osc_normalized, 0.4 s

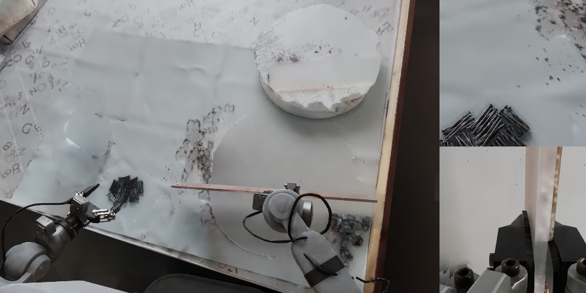R 404 -239 121, 37 -12 -92, 93 9 37, 10. L 301 320 189, 78 -23 -57, -28 -96 0, 100. Camera 172 -208 1119, 32 22 -92, 21 -97 -16

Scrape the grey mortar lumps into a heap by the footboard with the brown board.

[0.133, 0.127, -0.016, 0.030, -0.145, 0.024, 1.00, 0.000, 0.000, 0.000, 0.000, 0.000, 0.000, -1.00]
